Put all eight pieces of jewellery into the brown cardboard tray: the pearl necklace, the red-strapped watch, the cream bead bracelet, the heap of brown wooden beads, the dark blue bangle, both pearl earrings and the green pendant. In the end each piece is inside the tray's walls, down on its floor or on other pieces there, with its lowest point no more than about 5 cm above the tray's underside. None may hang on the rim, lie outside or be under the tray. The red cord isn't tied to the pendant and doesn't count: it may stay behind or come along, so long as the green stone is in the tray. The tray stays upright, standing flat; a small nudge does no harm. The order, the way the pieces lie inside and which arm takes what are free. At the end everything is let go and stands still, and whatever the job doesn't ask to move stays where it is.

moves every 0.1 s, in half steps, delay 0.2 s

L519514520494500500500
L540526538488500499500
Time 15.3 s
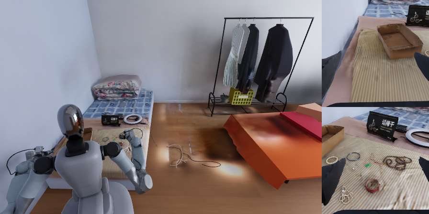C529 R404756577446526580583501556092e467766433 L246756524492528596600501509093e280757369

L552522545490504499500e432480523
L550522545490504499500e420468526
L553532543486502498500
L553528543488502499500
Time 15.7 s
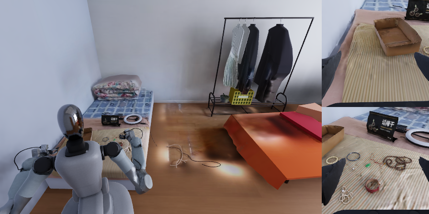C529 R404756577446526580583501556092e467766433 L253761531491535593600501509093e273757373

L552524545488502499500e424484558
L550526545488502499500e414474566
L549526542487504501500
L549530542488502499500
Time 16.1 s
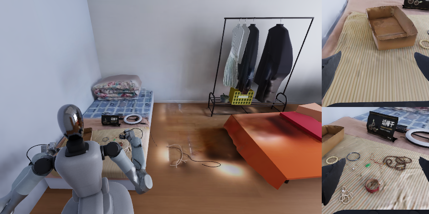C529 R404756577446526580583501556092e467766433 L263768540492544590600500509093e259755384

L546528546488502499500e453508589
L546528546488502499500e445488589
L540528544487502501484
L546530546486502498484
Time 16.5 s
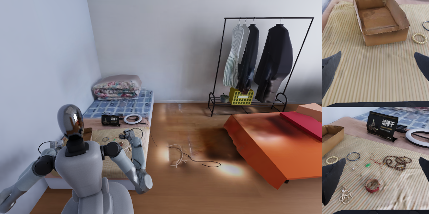C529 R404756577446526580583501556092e467766433 L273774549494552585600500508093e249757400

L544528545488500499488e469492599
L542528544489500501483
L544532545487502501486
L544530545488502499490e490494597
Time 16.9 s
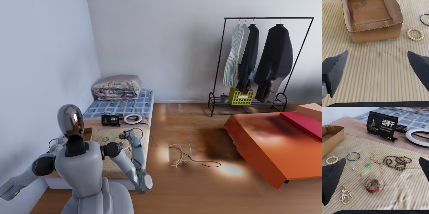C529 R404756577446526580583501556092e467766433 L283781558494561579600500507074e242756422

L539528546487500501483e495490596
L543530547485500500485
L542528544488500499489
L539530546488500499483e515494583
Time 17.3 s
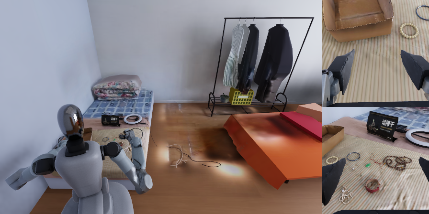C529 R404756577446526580583501556092e467766433 L291786566495567574600500506058e242756439

L539532546485500500486e514486587
L537528545487500501490
L539530546487500501486
L541534546485500500488e529486578
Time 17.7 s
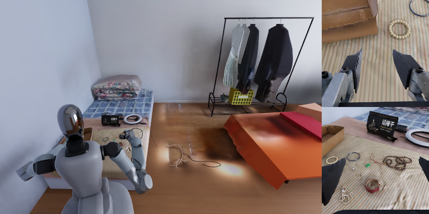C529 R404756577446526580583501556092e467766433 L302793576496575566600500506038e247756459

L537530545488500499492e523476575
L534530544487498501500
L538532543485498500500
L538528542488500499500e530474564
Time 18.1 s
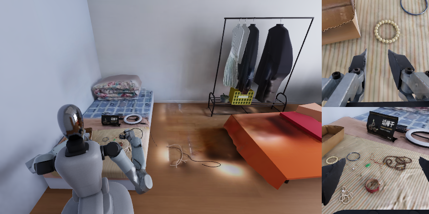C529 R404756577446526580583501556092e467766433 L310798584497580560600500505028e252754472

L513518528494500500500e505460543
L508514523495500503500
L517516521494498500500
L521514520e511468536
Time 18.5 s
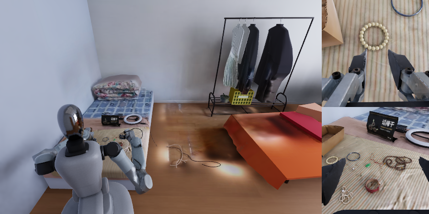C529 R404756577446526580583501556092e467766433 L317804591498584554600500505027e257749484

L510512517496500501500e500456531
L504508516
L507508514
L509508511e501466521
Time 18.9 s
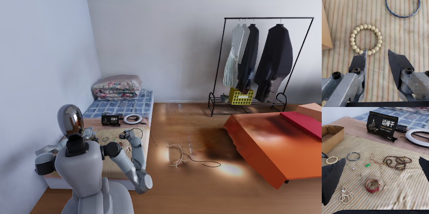C529 R404756577446526580583501556092e467766433 L320806594498586551600500505027e259745489

L508506510498500499500e497454526
L503504511
L504506509498498499500
L505504505e503476513
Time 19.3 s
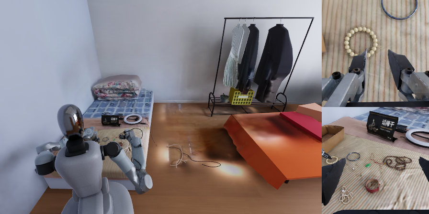C529 R404756577446526580583501556092e467766433 L322807596498586551600499505027e260739493

Le497476510
L495496503
hold
hold
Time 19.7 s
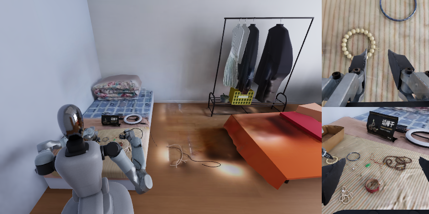C529 R404756577446526580583501556092e467766433 L323808597498587550600499505027e261736495

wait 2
L499506504
L498510508
L498510506e499472512
L499512504e498466514
L494508509
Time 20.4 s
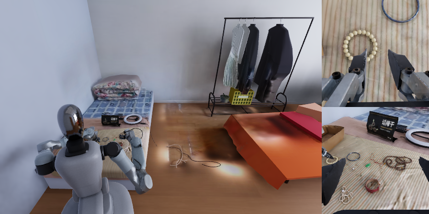C529 R404756577446526580583501556092e467766433 L323809598498587550600499506027e261736495

L496508507
L500508508
L500510508e505476514
L499512504e505470514
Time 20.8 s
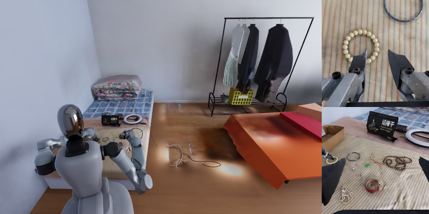C529 R404756577446526580583501556092e467766433 L322811599498587550600499506027e260732497

L496506507
L499510510
L500508508
L498510506
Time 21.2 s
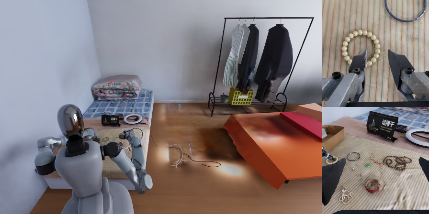C529 R404756577446526580583501556092e467766433 L322813600498587550600499506027e261729498

L500514506e509484513
L501512504e509480513
L498506508
L500508508
